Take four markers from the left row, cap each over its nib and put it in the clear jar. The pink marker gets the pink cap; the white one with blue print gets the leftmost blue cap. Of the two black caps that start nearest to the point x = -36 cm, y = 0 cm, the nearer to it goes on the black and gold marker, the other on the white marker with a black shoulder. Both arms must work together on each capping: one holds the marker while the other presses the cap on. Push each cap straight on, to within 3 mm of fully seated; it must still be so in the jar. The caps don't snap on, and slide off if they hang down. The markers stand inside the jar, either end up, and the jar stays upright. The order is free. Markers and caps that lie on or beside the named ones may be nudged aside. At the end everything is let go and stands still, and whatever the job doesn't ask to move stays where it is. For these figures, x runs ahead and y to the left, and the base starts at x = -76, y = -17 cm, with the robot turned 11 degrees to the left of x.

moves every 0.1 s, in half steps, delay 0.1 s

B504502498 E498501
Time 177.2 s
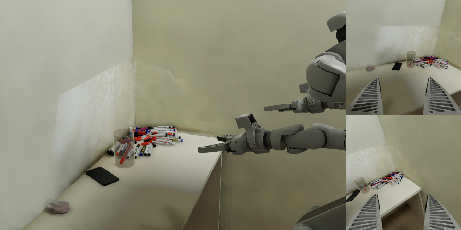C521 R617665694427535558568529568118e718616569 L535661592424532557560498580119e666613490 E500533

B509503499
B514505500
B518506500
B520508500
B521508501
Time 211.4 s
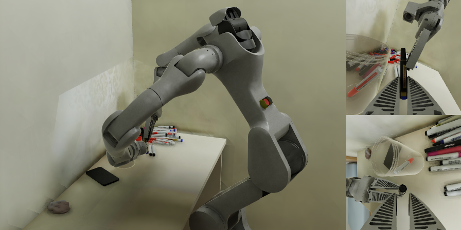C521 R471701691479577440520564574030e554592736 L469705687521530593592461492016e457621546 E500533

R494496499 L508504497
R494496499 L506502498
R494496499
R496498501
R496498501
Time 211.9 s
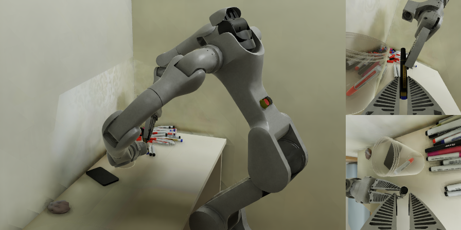C521 R471701690478577439520564574030e554592736 L470706687521530593592461491016e457621546 E500533

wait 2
R498502501
R498504504
R498502504500500500469
R501502502500500500469
R504504499499500498484
R503504500499500498484
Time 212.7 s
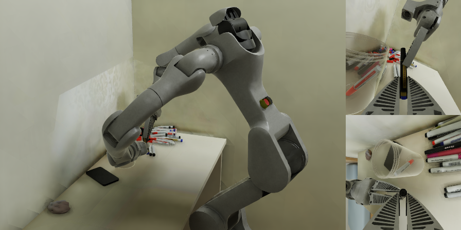C521 R470701691478576440520564574016e554592736 L470706687521530593592461491016e457621546 E500533

R502504499500500500484
R503504498 L500500500500500500515
R503502500 L498500501500500500515
L498498501501500502514
L497500500
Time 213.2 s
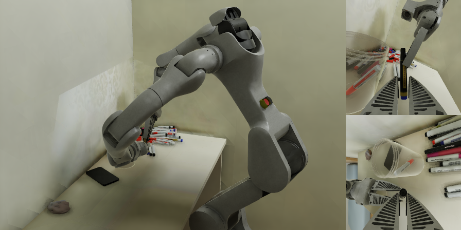C521 R470701691478576439520564574016e554592736 L470706687522530593592461491027e457621546 E500533

L497500500
hold
hold
R497488512 L494496482
R495478524503498500490 L490490463
R489456518511494502490 L487484452
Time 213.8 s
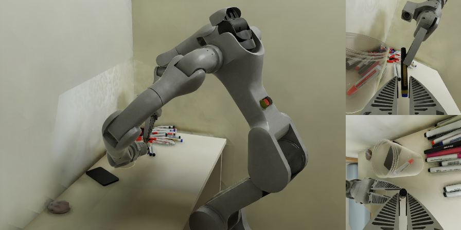C521 R470700692478576440520564574016e554591736 L470705685522529593592461491029e457620545 E500533

R485440504520492503490 L486484451
R481424484526492505490 L488490471
R480418477529490506490 L494496489
R477408472533488508490e500428497 L500496500
R474404469536486508490e492424489 L498496501
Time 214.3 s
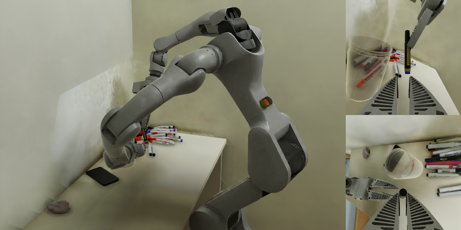C521 R467685691480587455513548587016e553577736 L468703678522530593592462491029e457616541 E500533

R474410472539484508490 L497496500
R462414476543482508490 L497498500
R450436487543484508490
R442458499543484508490
R439480506539484506490
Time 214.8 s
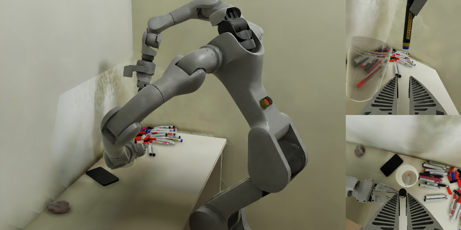C521 R459667688478596485499515599016e545559728 L468703678521530593592462491029e457616541 E500533

R436492508536486505490e434488445
R448512511532488503490e440506453
R464532509530490500490
R478550504518494497490
R484562499508498494490
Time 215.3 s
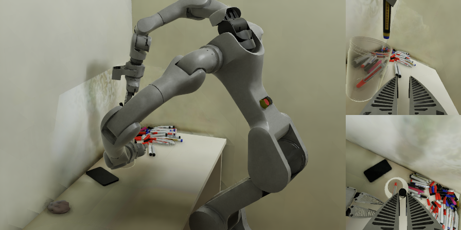C521 R446669690475596510489487599016e531557716 L468703678521529593592461491029e457616541 E500533

R493570500501500492490
R499572496500500490490
R503572498500500490490
R502570496500500493490e476564488
R500570497500500493490e478566487 Le507504492
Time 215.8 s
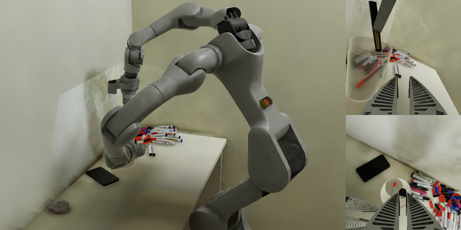C521 R444684691481597512488486598016e523568711 L468703678521529593592461491029e458616541 E500533

R500572497498502491490 Le507504492
R499568496498502491490 L509510496
R498564497500500493490 L504504499
R498556497 L495496504
R499552496 L497498502
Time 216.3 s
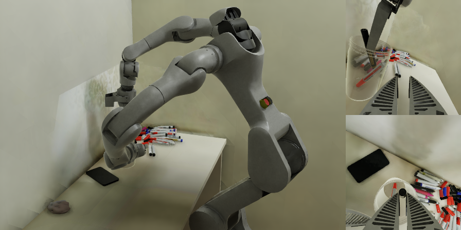C521 R442699691486598512488487598016e519581707 L468703678521529593592461491029e458616540 E500533

R499548496
R499546496
R499540496
R498536497e497540490
R499522498e500530493
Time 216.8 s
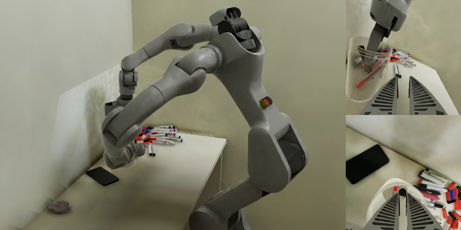C521 R442709691486598512487487598016e517588704 L468703678521529593592461491029e458616540 E500533

R506512501
R502502503
hold
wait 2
R500500500502500499514
R498500501502500499506
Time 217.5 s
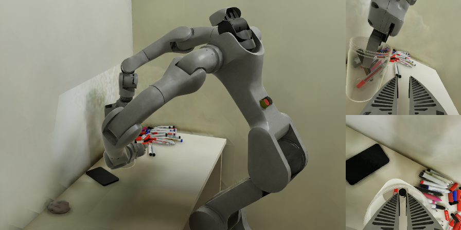C521 R442711691487598512488487598016e517591704 L468703678521529593592461491029e458616540 E500533

R498480497500500500505 L505496506492500503496
R498460497 L510494513486502505500
R499432498 L512486523480506510500
R500418500 L512484529475506514500
R500410503 L513478530475506516500
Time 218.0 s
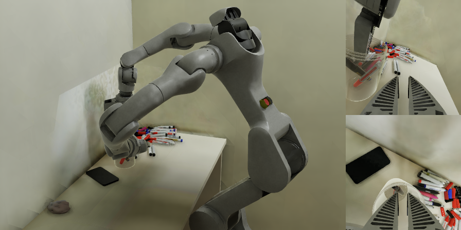C521 R442703690487598512488487598022e518586704 L471703680522541588593464493025e456612540 E500533

R500408503 L514480529476506515500
R502422523498498501500 L514480529477506512500
R504438542498496501500 L517478532477508512500
R511470572498494504500 L516478535478508514500
R516494588496492505500 L516478538478508514500e477514560
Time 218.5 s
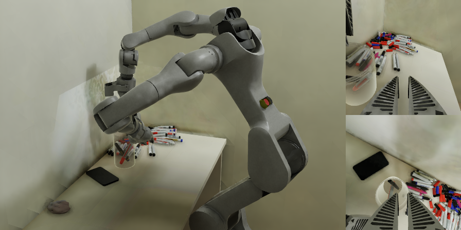C521 R443686695486598511485487598022e521576710 L475701686521563575597474495025e451607547 E500533

R519512596495492504500 L516480541476508515500e475520576
R515520594494492502500 L523488540475508514500
R520530590492490503500 L508490554475508516500
R523532590492488503500 L495490566476508521500
R528536587494484505500 L485498576477508522500
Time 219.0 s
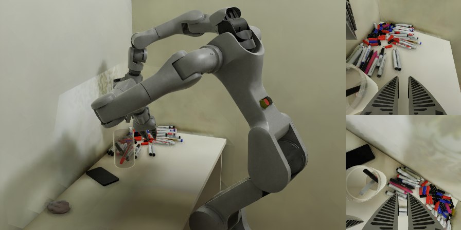C521 R447689719482598506476490596022e532577723 L476701696514580558599486495025e446610568 E500533

R529538586492482506500 L477506582481508522500
R536546581490476507500 L464514585487508522500
R538548581492472509500 L451520584491506522500e513454618
R546554571493468510500 L447526580494504519500e518452601
R548558567491466512500e575550534 L435520584499502518500
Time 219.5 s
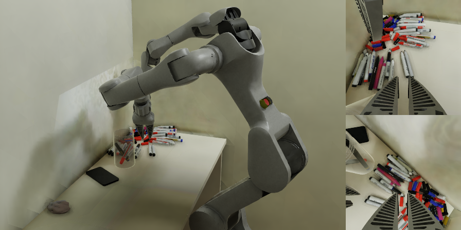C521 R455700741476597496456493589022e547581733 L468708713502590544599503490025e447606600 E500533

R546562555490468510500e561562522 L444530575498502517500
R549570556492472509500 L450540570498504517500
R532582536495476506500 L470552553495504514500
R517590520495482504500 L485560536491502512500
R511574504496486501500 L497548522493502508500
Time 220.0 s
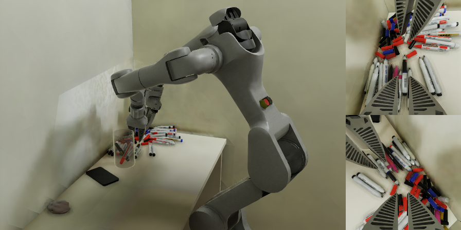C521 R463716754470594484435492575022e558594737 L455720727490591540598517487025e456601620 E500533

R507552500498492501500 L502528519496502505500
R503524498 L500512510
R500508500 L501504504
hold
hold
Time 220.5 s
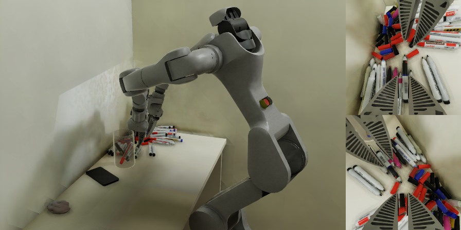C521 R465725754470593481431493572022e557603734 L455725730487592537597519486025e463602628 E500533

hold
R502510499500496500489 L500510500501500502488
R505518496500492500489 L503518500501498502488
R504522495 L502520499500498500494
R499518498 L503514500
R497516500 L501510502
R500514500 L501508502
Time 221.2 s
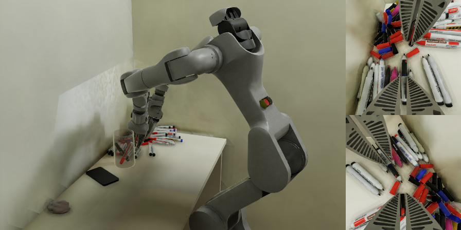C521 R464728754470593480429492570010e555606733 L455728730487592538597520487011e464603628 E500533

R500510497 L501506502
R500508497 L501506502
R499504498 L503504500
R499504498
L503500500500500500519
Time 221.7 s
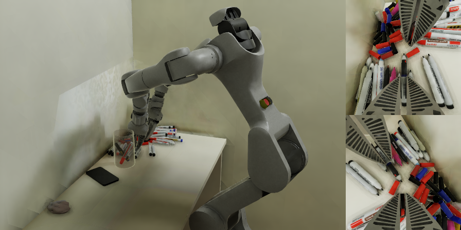C521 R464730754470593480429492570010e554609732 L455729730487592538597519487011e465604629 E500533

R500500497 L501500502500500500519
R502500496499500498516 L501500502500500500496
R500498497499500498516 L500500500500500500490
R500498500500500500509 L499500498500500500495
hold
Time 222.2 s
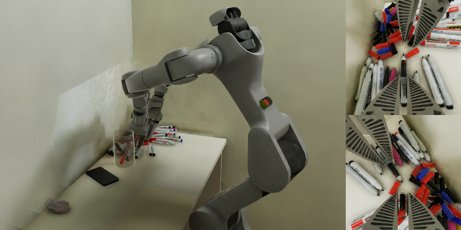C521 R464730754471594480429493570024e554609731 L455729730487592538597519487015e465604629 E500533

hold
hold
hold
R500500503500502500496 L500504500
L502506499
L502508499
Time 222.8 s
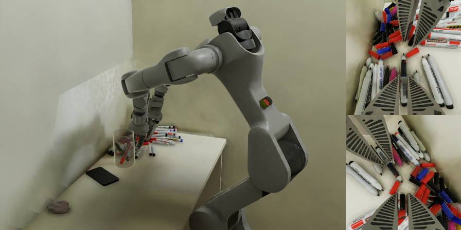C521 R464730754471593480429493570022e554609732 L455730730487592538597519487016e465604629 E500533

L501508502
L501506502
L503504500
L503502500
L503500500
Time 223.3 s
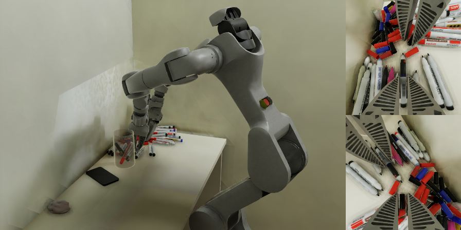C521 R464730754471593480429493570021e554609732 L455731730487592538597519487016e465605629 E500533

L506502501
L509502498
L512500499
L514500499
L509498498
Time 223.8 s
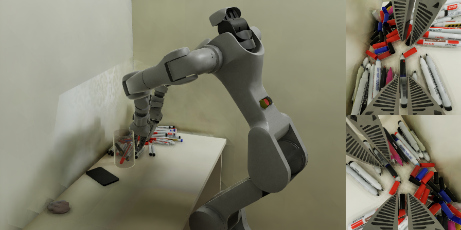C521 R464730754471593480429493570021e554609732 L457731730486592538597520487016e465605629 E500533

L506498498
L502496499500498500507
L500496500500498500507
L502498499500500497505
hold
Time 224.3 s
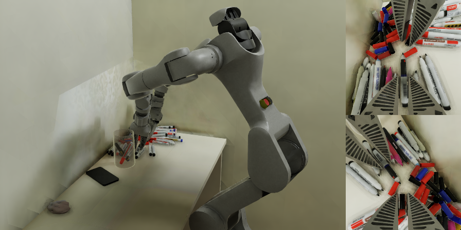C521 R464730754471593480429493570021e554609732 L457731730486592538597520487022e465605628 E500533

hold
L502498503
L502498503
hold
hold
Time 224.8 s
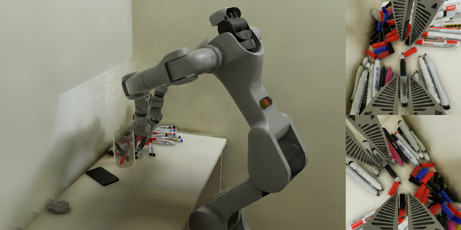C521 R464730754471593480429493570021e554609732 L457731730487592538597519487022e465605628 E500533

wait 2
R496500495500498500500 L500506500500496500500
R494500489500496500500 L498510501500490500500
R496504491 L501508502500492500500
R498508494 L503506498
R500512497 L500504497
R500510497
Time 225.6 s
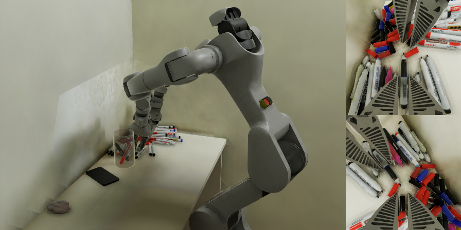C521 R463731753471593480429493570021e553609731 L457731730485592537598520491022e466606629 E500533

R500510497
R499508498
R499506496
R501504494
R501502494
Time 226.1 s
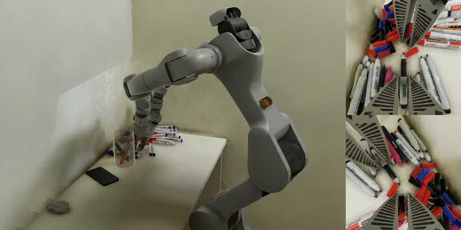C521 R463732754471593480429493570021e552612730 L457732730485592537598519491022e466606629 E500533

R499502496
R499502496
hold
hold
hold
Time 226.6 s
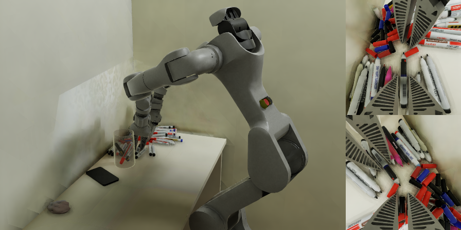C521 R463732753471593479428493569021e552612729 L457732730485592537598519491022e466606629 E500533

R502500499500500500479 L500500500500500500478
R501500502500500500479 L500500500500500500478
R500500503500500500487 L500500500500500500486
R501500504500500500487 L500500500500500500486
R502500499500500500487 L500500500500500500486
